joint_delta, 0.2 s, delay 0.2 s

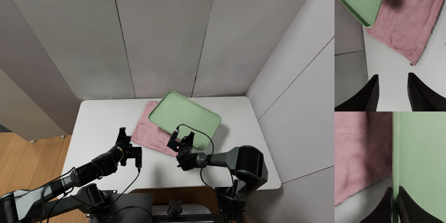R joints 63 99 -44 -65 52 52, 264 -106 120, 68 -15 -72, 61 -42 67, 6. L joints -56 56 -36 41 47 18, 222 169 240, 68 -17 -71, -72 3 -69, 34. Camera -105 23 981, 55 -4 -84, -3 -100 2

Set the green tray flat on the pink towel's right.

R453580446580593589494 L507493502489497507500
